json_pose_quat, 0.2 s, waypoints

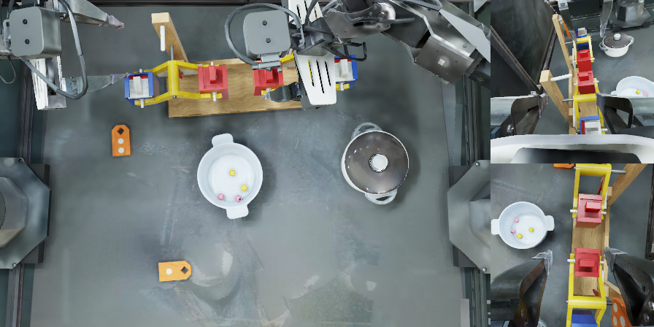R 202 -29 231, -8 59 -80, 98 18 4, 58. L 219 174 276, 18 -81 -56, -98 -8 -20, 59. Camera -2 -9 857, 12 1 -99, 1 -100 -1
{"right": {"position": [0.202, -0.029, 0.231], "rotation": [0.229, -0.603, -0.733, -0.215], "gripper": 0.058}, "left": {"position": [0.219, 0.174, 0.276], "rotation": [0.249, 0.616, -0.632, 0.398], "gripper": 0.059}}

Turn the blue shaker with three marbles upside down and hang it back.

{"right": {"position": [0.213, 0.003, 0.221], "rotation": [0.228, -0.606, -0.729, -0.221], "gripper": 0.059}, "left": {"position": [0.212, 0.199, 0.239], "rotation": [0.279, 0.630, -0.618, 0.377]}}
